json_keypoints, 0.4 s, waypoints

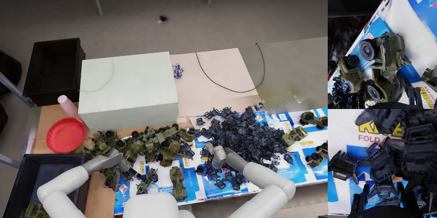R 317 -334 30, -13 -2 -99, 23 -97 -1, 53. L 294 98 87, -37 -52 -77, 44 63 -64, 71. Camera 45 -25 1352, 49 -3 -87, -8 -100 -1
{"right": {"points": [333.1, -332.0, 148.7, 309.0, -298.3, 30.2, 326.0, -369.8, 29.3]}, "left": {"points": [338.7, 160.6, 178.4, 314.0, 126.1, 57.3, 274.0, 69.0, 115.9]}}

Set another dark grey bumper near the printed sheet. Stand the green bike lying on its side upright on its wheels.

{"right": {"points": [330.0, -332.3, 137.7, 305.5, -302.4, 19.1, 321.4, -368.6, 18.7]}, "left": {"points": [324.3, 142.0, 148.9, 298.9, 108.6, 27.4, 258.3, 50.7, 86.9]}}
